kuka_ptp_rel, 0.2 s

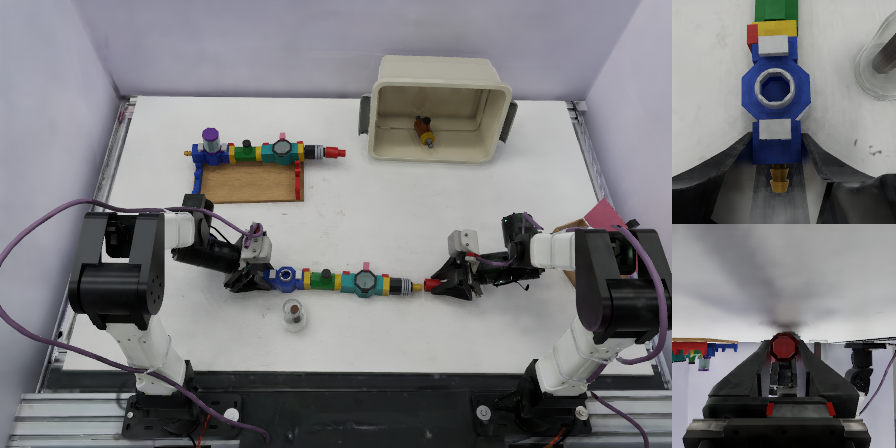R joints 0 97 37 -22 -66 -82, 246 -163 29, 6 91 -40, -100 6 -1, 25. L joints -1 102 46 -34 60 89, 262 171 24, -2 -86 -50, -100 3 0, 30. Camera -184 49 954, 52 -1 -85, -1 -100 1

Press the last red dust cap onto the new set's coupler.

R: PTP_REL {A1 -0.11, A2 -0.01, A3 -0.01, A4 -0.14, A5 -0.01, A6 -0.22}
R: GRIP(0.0)
L: GRIP(0.0)
